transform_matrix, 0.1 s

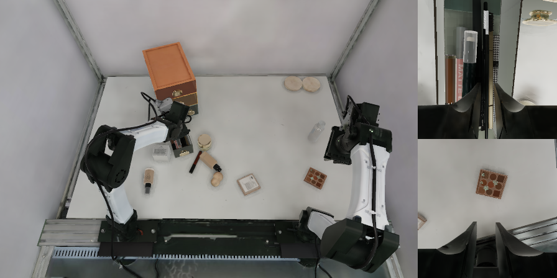R 202 -374 196, 40 -14 -91, -33 -94 0, 23. L 394 146 49, 64 7 -76, 38 -89 24, 16. Camera -171 12 940, 51 2 -86, 1 -100 -1
right matrix: 0.856 -0.328 0.400 0.202 -0.297 -0.945 -0.139 -0.374 0.424 0.000 -0.906 0.196; gripper: 0.023
left matrix: 0.667 0.379 0.641 0.394 0.441 -0.895 0.070 0.146 0.600 0.236 -0.764 0.049; gripper: 0.016

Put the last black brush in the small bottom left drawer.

right matrix: 0.855 -0.328 0.401 0.202 -0.297 -0.945 -0.140 -0.374 0.425 0.000 -0.905 0.196
left matrix: 0.683 0.383 0.622 0.384 0.433 -0.898 0.078 0.153 0.588 0.216 -0.780 0.063; gripper: 0.015
